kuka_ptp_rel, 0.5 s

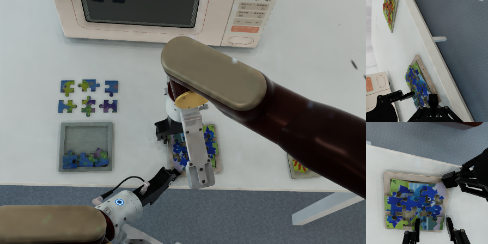R joints 81 12 -101 -61 -24 -50 63, 473 -45 21, -2 0 -100, -24 97 1, 46. L joints -62 38 111 -109 17 33 -2, 391 -42 15, 55 -60 -58, -44 38 -81, 0. Camera 168 12 892, 36 -8 -93, -1 -100 8

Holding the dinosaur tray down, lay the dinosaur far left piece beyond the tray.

R: PTP_REL {A1 1.72, A2 -0.96, A3 -3.05, A4 0.55, A5 1.77, A6 0.80, A7 -1.14}
R: GRIP(31.7)
